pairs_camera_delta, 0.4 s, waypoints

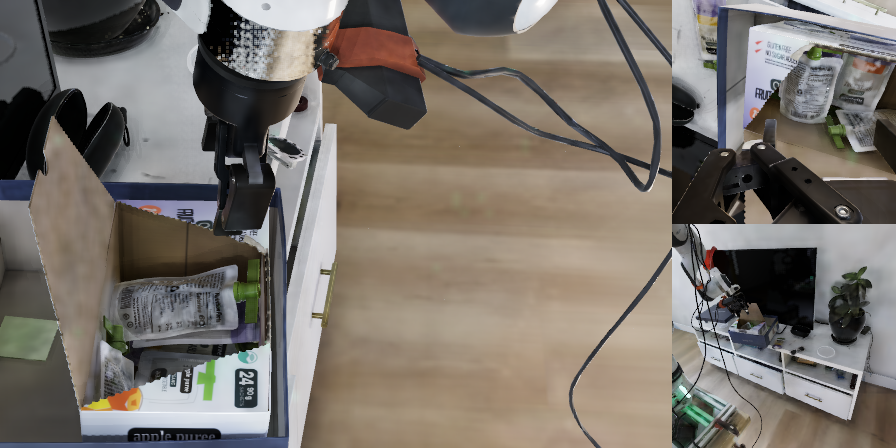R -87 -29 854, -22 56 80, 17 83 -54, 74. Camera 747, 0 -78 -63

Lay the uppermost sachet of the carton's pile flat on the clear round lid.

position x=-43 y=+33 z=+11 rotation rx=+4.2 ry=-2.7 rz=+1.2 grip=+1
